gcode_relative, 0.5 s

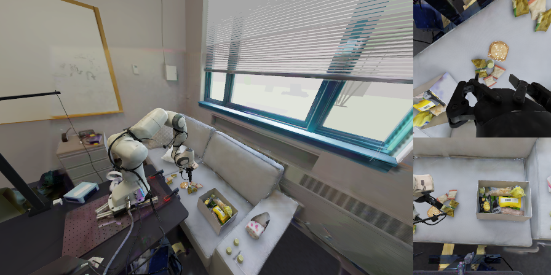R 459 76 138, 0 -2 -100, 52 85 -2, 82. Camera -73 -677 1075, 62 64 -45, 74 -67 6

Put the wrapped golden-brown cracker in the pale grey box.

G91 G1 X-38.9 Y54.7 Z-62.1 A-0.2 B-0.9 C-3.2 S82.2
